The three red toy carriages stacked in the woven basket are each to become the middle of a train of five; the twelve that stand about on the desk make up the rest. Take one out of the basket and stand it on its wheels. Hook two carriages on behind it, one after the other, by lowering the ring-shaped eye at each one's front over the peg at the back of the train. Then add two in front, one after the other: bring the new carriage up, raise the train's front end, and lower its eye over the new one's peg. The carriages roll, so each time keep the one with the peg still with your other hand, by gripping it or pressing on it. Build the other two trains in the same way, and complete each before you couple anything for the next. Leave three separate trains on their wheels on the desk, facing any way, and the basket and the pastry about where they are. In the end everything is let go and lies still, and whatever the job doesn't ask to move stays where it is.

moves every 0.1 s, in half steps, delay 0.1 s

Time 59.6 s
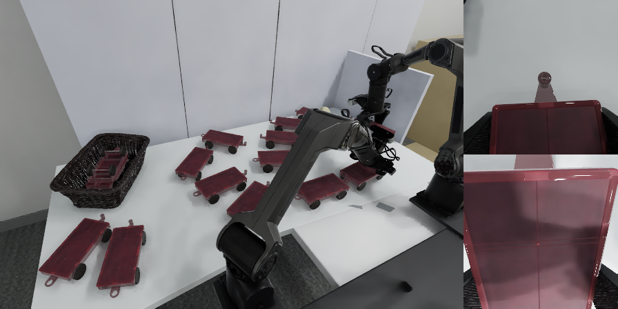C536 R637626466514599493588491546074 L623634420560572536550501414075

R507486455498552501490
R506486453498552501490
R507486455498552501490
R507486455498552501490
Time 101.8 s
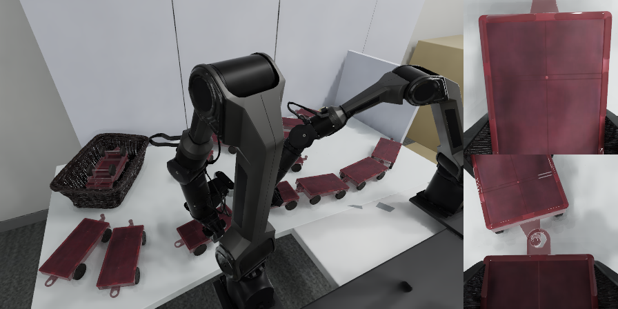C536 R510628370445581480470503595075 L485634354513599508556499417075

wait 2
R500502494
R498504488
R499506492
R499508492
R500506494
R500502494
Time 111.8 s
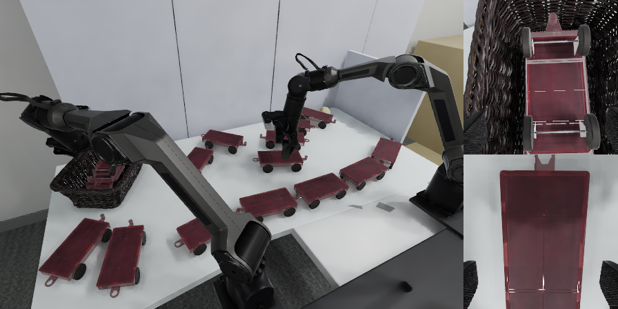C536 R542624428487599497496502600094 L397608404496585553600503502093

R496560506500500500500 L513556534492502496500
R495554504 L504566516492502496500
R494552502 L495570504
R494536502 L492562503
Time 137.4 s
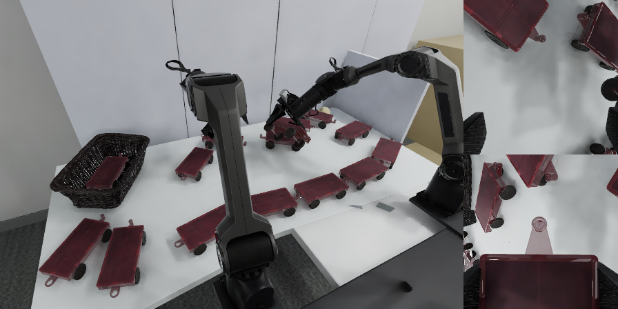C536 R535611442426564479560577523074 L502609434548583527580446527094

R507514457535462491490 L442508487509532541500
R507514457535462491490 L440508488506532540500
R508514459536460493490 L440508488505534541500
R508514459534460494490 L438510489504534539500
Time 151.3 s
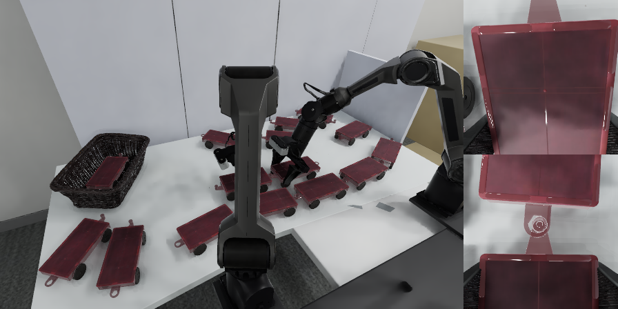C536 R538635408461591482462502592074 L509635397501600491471509595074

L498504501
hold
hold
R500498500500500500521 L498500501500502500514
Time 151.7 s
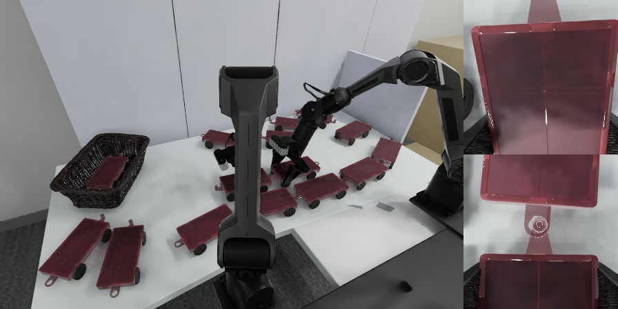C536 R538635408461591482462502592074 L509635397501600491471509595074

R500496500500500500521 L498498501500502500514
R496452500498500501513 L494452502500502500509
R491406499 L489406504500504500500
R469408492500502504500 L470406494500516500500
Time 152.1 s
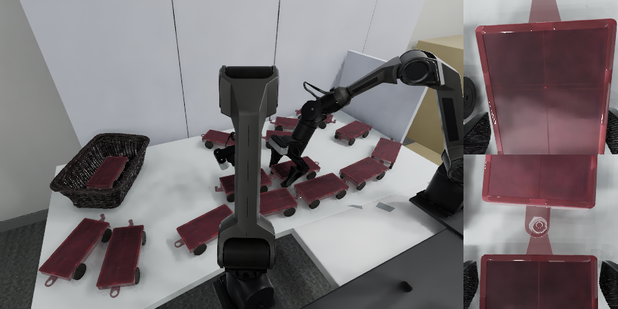C536 R538633408462591482462503593093 L509632397501600490471510595086

R451432488501502508500 L455428482500526500500
R439464478499502509500 L441456473498532501507
R433480476498502507500 L435468469498536501507
R435488473496502508500 L432478461496538501500
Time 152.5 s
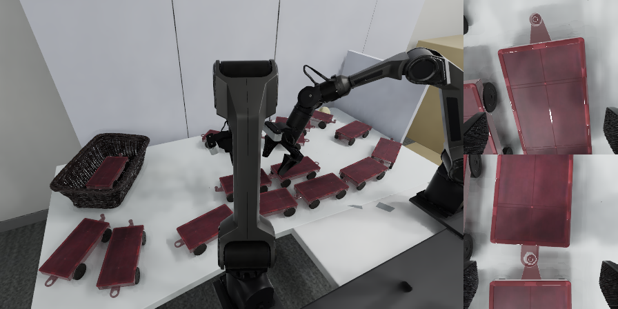C536 R530623407458589483463501593093 L503621396502600491483509598091

R435488473496502508500 L431484457496540501500
R434488471496502508500 L431490457496540501500
R434486471496502508500 L431492457496540501500
R433486469496504508500 L433494457496540501500
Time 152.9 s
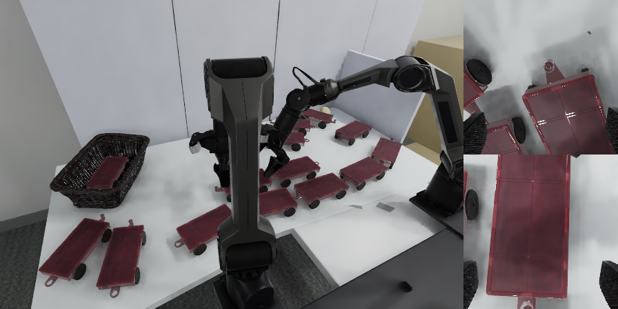C536 R519622403454587482464501593093 L493619389501599489504511599093

R435486469496504508500 L433496457498540501500
R437486468496502508500 L433496457498540501500
R438486470496502508500 L433494459498540501500
R445486471496502508500 L433494459498540501500
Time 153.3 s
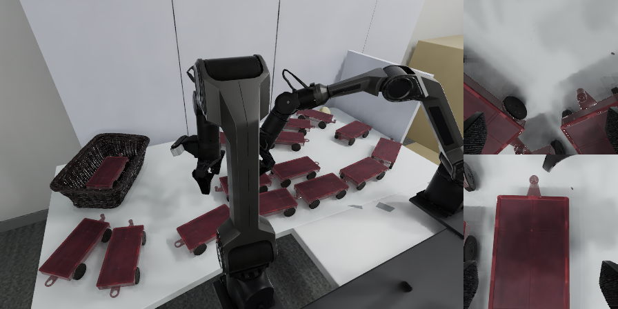C536 R508621399450585481466501594093 L483619382500599487525513596093

R449486472496502506500 L435494458498538501500
R456488474498502505500 L435496456497538499500
R461488476498502505500 L437496455497540499500
R469488480 L438496455497540499500
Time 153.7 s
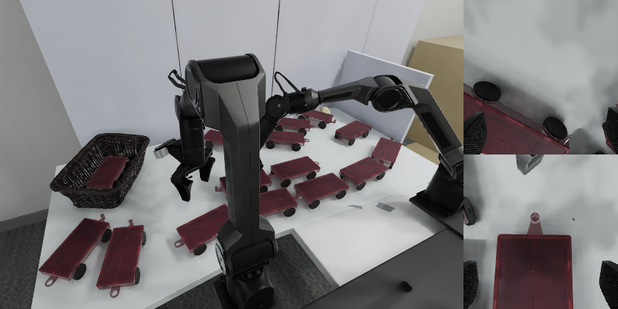C536 R499621395448583480467502594093 L474619375499599485544514589093

R475488484 L438494453497540499500
R485488488 L440494452497540497500
R493490492 L439494450495540498500
R498490494 L441496449495540498500
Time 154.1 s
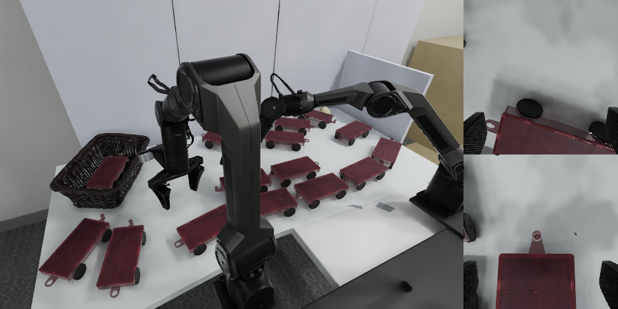C536 R496620393447582480468502595093 L464619367500599483562513578093

R498490494 L442496447495538498500
R498490494 L444496446496538495500
R498490494 L444494446496538495500
R498490494 L445494444495540493500
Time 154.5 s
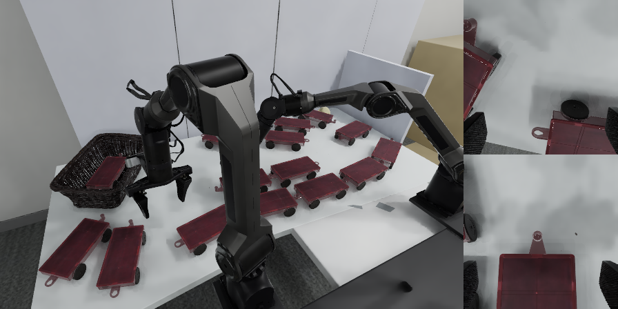C536 R496620393447582480468502595093 L456619358500598481576512563093

R497492497 L445496444493540494500
R497492499 L445496444495540493500
R498494501 L446496445495540493500
L446498445495538493500
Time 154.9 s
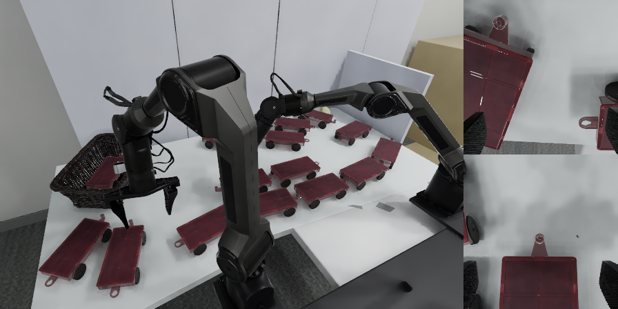C536 R495620392447582480467502595093 L448619349501598479588509546093

L449498449495536493500
L461498463496526495500
L467500468496524495500
L469500469496522495500
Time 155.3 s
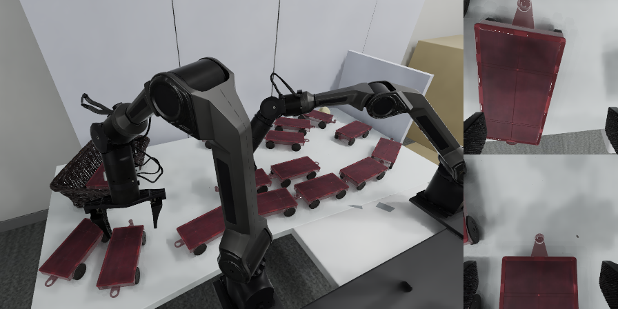C536 R495620392447582480467502595093 L442619341502597477595505530093

L472500470497520497500
L473498474497518497500
L476498477497514497500
L478498480497512499500
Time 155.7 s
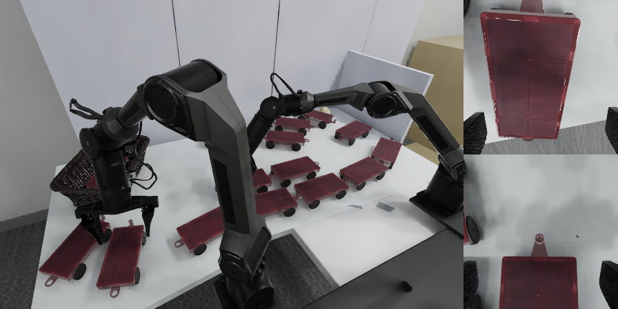C536 R495620392447582480467502595093 L439620337503597476598502521093

L480498482497510499500
L480498482497510499500
L480498482497512499500
L481498484497510499500
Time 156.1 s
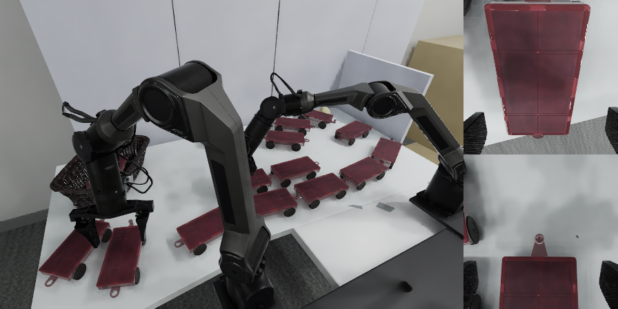C536 R495620392447582480467502595093 L437620335504597475599500516093

L485496488497508499500
L486496492
L491496493
L493496494
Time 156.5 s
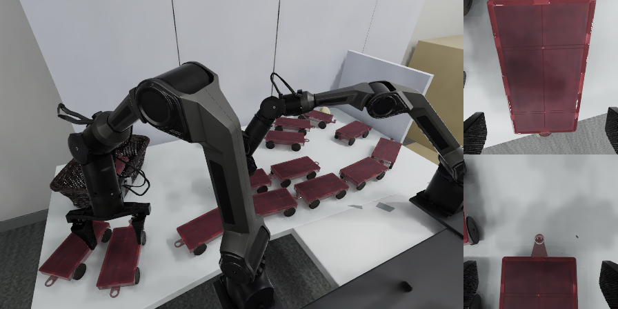C536 R495620392447582480467502595093 L436620334504597475599499512093

L493496494
L493496494
L494496496
L497498497
hold
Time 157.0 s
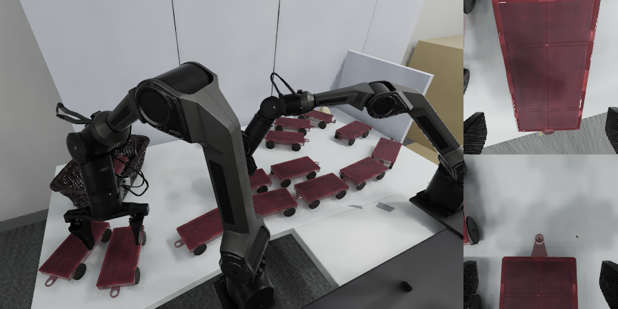C536 R495620392447582480467502595093 L435620333503597474599500512093

hold
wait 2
R499520498 L501520497
R497542499 L505540496500498500500
R496560500 L507552495
